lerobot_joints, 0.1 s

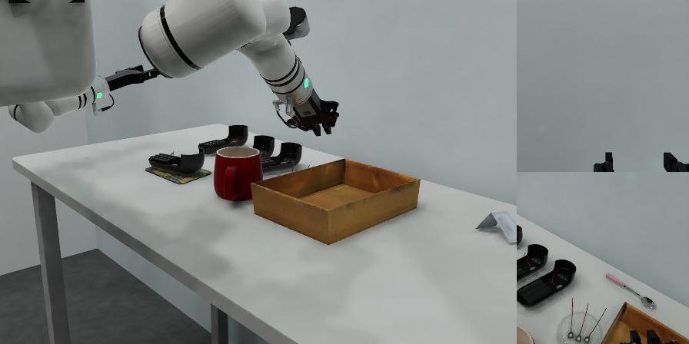R joints 6 105 -118 -101 10 39 8, 452 -154 140, 76 27 -59, 48 -85 23, 12. L joints -18 -118 32 8 -141 -74 161, 466 426 187, 97 15 17, 15 -99 3, 62. Camera -302 -812 362, 65 71 -29, 74 -68 0
{"right_j1.pos": 6.4, "right_j2.pos": 105.1, "right_j3.pos": -117.6, "right_j4.pos": -101.2, "right_j5.pos": 10.0, "right_j6.pos": 39.2, "right_j7.pos": 8.1, "right_grip.pos": 19, "left_j1.pos": -17.9, "left_j2.pos": -117.9, "left_j3.pos": 31.7, "left_j4.pos": 8.1, "left_j5.pos": -141.1, "left_j6.pos": -74.4, "left_j7.pos": 160.9, "left_grip.pos": 100}

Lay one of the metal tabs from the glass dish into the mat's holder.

{"right_j1.pos": 19.3, "right_j2.pos": 106.3, "right_j3.pos": -116.3, "right_j4.pos": -97.7, "right_j5.pos": 16.0, "right_j6.pos": 54.8, "right_j7.pos": 9.5, "right_grip.pos": 18, "left_j1.pos": -17.9, "left_j2.pos": -117.9, "left_j3.pos": 31.7, "left_j4.pos": 8.1, "left_j5.pos": -141.1, "left_j6.pos": -74.4, "left_j7.pos": 160.9, "left_grip.pos": 100}
